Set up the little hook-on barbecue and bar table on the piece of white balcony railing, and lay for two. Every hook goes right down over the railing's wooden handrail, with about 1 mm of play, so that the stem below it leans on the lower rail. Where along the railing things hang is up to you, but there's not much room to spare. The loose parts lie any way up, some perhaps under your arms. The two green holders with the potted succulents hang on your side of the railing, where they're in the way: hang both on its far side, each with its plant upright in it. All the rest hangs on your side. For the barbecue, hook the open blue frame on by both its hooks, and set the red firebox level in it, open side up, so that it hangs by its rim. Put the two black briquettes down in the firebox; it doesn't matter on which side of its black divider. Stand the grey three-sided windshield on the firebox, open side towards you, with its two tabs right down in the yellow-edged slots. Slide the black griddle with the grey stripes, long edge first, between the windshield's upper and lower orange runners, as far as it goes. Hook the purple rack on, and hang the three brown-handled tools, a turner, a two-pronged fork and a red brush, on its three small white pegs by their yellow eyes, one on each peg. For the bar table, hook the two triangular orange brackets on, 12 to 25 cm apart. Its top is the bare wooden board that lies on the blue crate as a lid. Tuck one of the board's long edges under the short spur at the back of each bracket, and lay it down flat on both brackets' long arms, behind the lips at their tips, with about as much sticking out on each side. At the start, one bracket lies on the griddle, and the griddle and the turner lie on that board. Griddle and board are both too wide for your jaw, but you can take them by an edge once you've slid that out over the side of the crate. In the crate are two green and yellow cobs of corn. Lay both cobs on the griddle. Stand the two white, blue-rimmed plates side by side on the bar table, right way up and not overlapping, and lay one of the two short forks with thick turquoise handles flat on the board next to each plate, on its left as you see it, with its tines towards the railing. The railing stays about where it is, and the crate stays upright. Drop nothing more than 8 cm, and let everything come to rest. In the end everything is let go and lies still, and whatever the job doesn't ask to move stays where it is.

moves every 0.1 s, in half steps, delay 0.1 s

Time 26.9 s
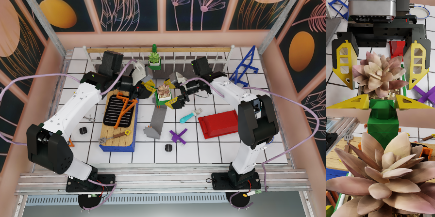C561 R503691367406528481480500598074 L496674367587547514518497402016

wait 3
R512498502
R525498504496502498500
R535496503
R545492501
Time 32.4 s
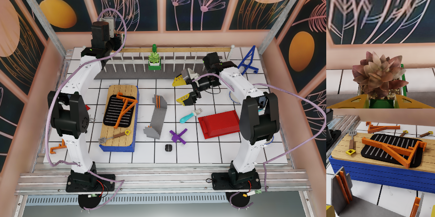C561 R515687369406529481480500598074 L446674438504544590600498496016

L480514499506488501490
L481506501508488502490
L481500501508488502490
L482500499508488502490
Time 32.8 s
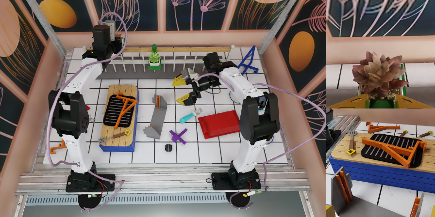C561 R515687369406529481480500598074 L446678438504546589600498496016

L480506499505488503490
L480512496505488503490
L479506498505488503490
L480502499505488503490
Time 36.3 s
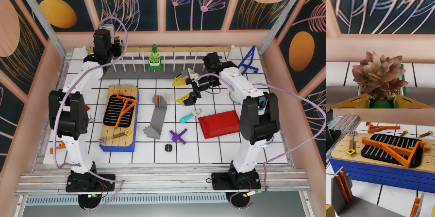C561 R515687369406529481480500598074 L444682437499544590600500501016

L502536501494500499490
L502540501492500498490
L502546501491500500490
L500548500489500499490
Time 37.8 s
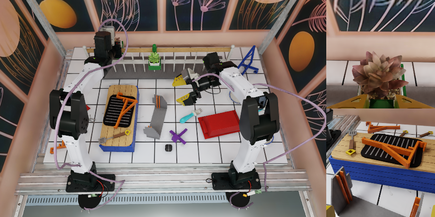C561 R515687369406529481480500598074 L444684437499543590600499501016

L500532496490500502490
L499524493490500502490
L499514497496500500490
L500502500500500500490
L500502500500500500532
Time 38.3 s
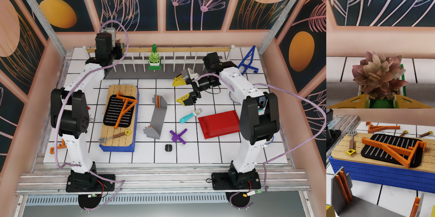C561 R515687369406529481480500598074 L444687437499545589600499501016

L500504500500500500532
L500502500500500500522
L500492504
L499486506
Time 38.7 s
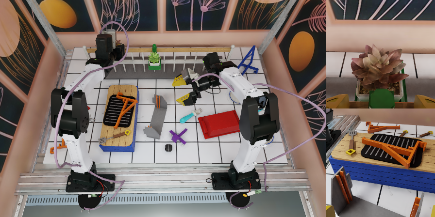C561 R515687369406529481480500598074 L444689437500547588600499501046

L499484506
L501484507
L501484507
L501484507
L499484506
L499482506
L502482505
L502482505
L502482505
L500484504
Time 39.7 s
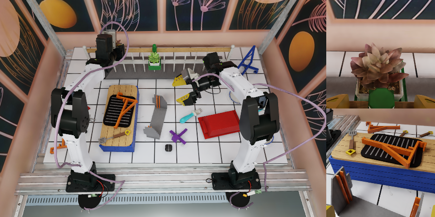C561 R515687369406529481480500598074 L444689437500547588600499501046

L500488504
L501492503
L502494501
hold
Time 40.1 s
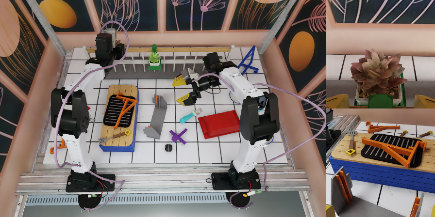C561 R515687369406529481480500598074 L444688437500546589600499501046

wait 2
L499508486495500502500
L498518470487500502500
L496514452485498503500
L494510435482498504500
L497484430486498504500
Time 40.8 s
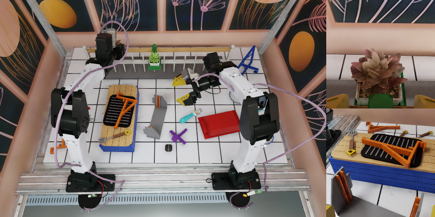C561 R515687369406529481480500598074 L444689437500547588600499501046

L498452431495500502500
L500434441503500499500
L498434449507498499500
L498466458
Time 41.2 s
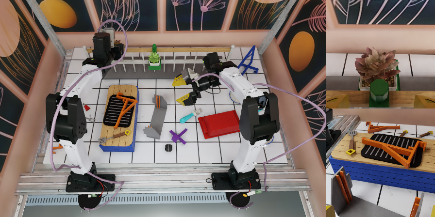C561 R515687369406529481480500598074 L445683432501546589600499500046

L498494465
L495510470492498502500
L493512471492498502500
L495510472492498502500
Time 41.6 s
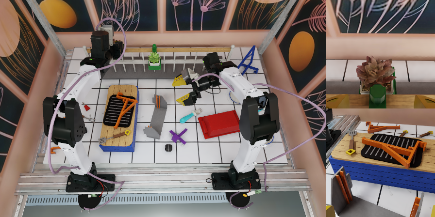C561 R515687369406529481480500598074 L445677430501543590600498500046

L495506475493498501500
L496498482
L497496489
L498500495
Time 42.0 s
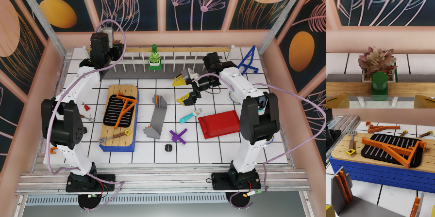C561 R515687369406529481480500598074 L445678427501546589600499500046

L498506499
L500506500
L499504502
hold
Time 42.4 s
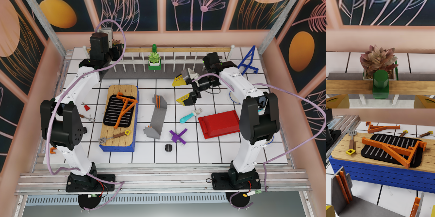C561 R515687369406529481480500598074 L444678426500546589600499500046

hold
R509500500499506493500 L507494499507496499540
R520502501500510484500 L515486497512494499540
R533506502493520476500 L535486485517494498528
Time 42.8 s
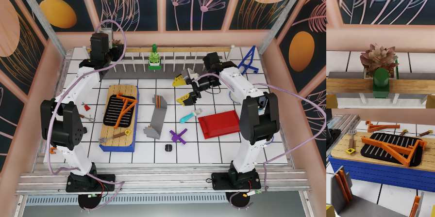C561 R515688369407531482481501598074 L445679426499547588600499501075

R546504499487526470500 L550472479524492497508
R551494498487530470500 L560466469528492495500
R550486500488530471500 L564464466529492493500
R541486495488526476500 L548466474526490494500
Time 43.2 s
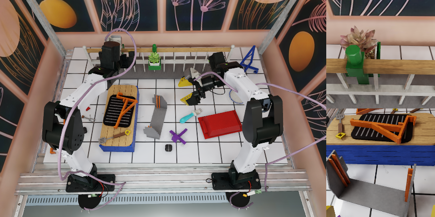C561 R521691372410542491493507600074 L454682420499544590600500502092

R530482495490520485500 L545472474524490493500
R522476498493514492500 L546478473524490493500
R516472500496512495500 L548482469522492493500
R511470497498508499500 L555488473522494493500
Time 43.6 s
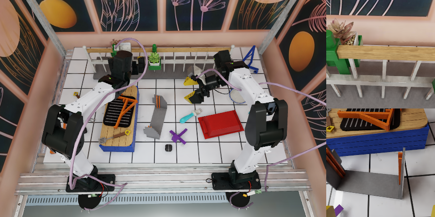C561 R526691373413549497503511599074 L464684413498539592600499503092

R506468494 L557492478520494493500
R504466493 L551496484520494493500
R504466493 L556508494517494493500
R504466493 L559526504514494494500
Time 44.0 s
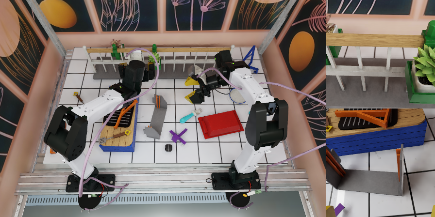C561 R526691374413550498505514599074 L475685407499534594600498502092

R502466492 L555538511511494497500
R501468494 L557552524510496498500
R499474497 L554542531511498497500
R500486500 L552528535512498495500
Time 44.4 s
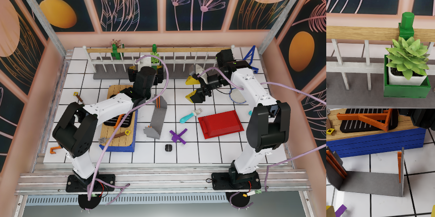C561 R527688373413549499506512599074 L484690407499530595600498502092

L538506531513498493500
R500504500 L531498528512498495500
R500504500 L522500523509498496500
R499504502 L520512522505498498500
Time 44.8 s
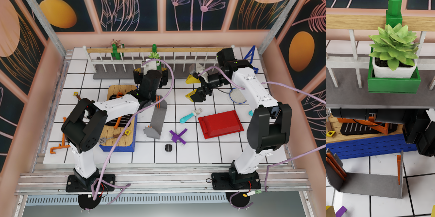C561 R527686373413549500506511599074 L488695408499529596600498501092

R500504500 L521520520
R500504500 L521520520
R499504502 L519516519503500499500
R500504500 L519514519
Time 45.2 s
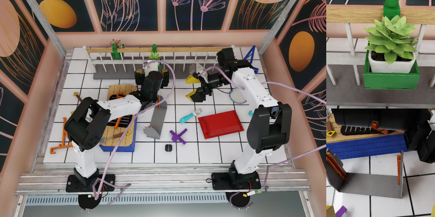C561 R527686373413549500506511599074 L489698409499530595600499502092

R500504500 L519514519503500499500
R500504500 L519514519
L517510518
L516504517
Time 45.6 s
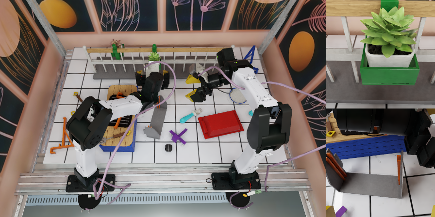C561 R527686373413549500506511599074 L490700409499531595600500501092

R500504500 L515500519
R500504500 L515500519
R500504500 L516500517
L513502514
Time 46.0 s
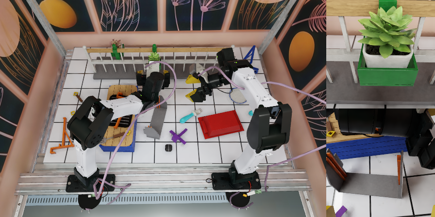C561 R527686373413549500506511599074 L490700409499531595600500501092

R500504500 L507500508
L503498504
L501496503
hold
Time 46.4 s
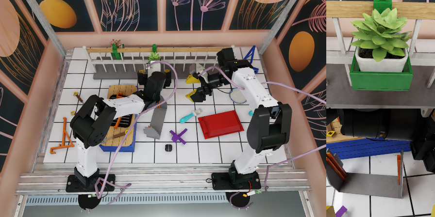C561 R527686373413549500506511599074 L492700411499529596600498501092

hold
hold
hold
L498504499
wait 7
L496506516497502501500
L493510530
L497514548496504503500
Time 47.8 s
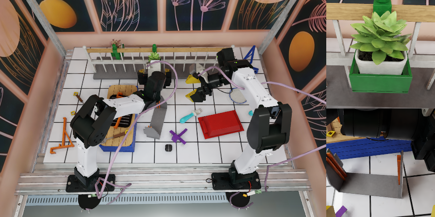C561 R527686373413549500506511599074 L492700411499529596600498502092

L496514554495506502500
L496514550496506500500
L500514538497506501500
L502516530496506503500
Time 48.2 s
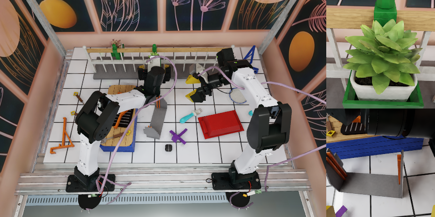C561 R527686373413549500506512599074 L491701419499528596600498502092

L504514527496506503500
L500508525
L498504521498502499500
L500508521
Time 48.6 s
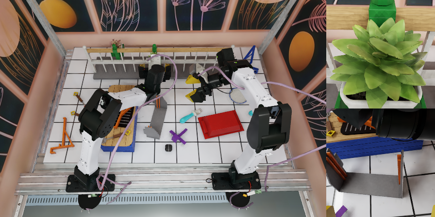C561 R527687373413549500506512599074 L492703423499529596600499502092

L506512519
L504514518499502502500
L501512514
L499506511
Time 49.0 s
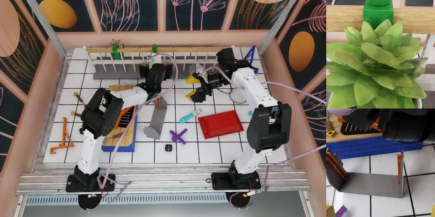C561 R527687373413549500506512599074 L493705425499529596600499502092

L498500508
L498494508
L498494508
L498494508
L498496508
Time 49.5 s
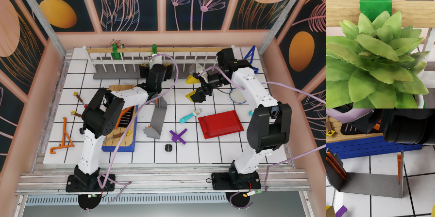C561 R527687373413549500506512599074 L493705425498529596600500502092

L497498505
L501502503
hold
L503502499
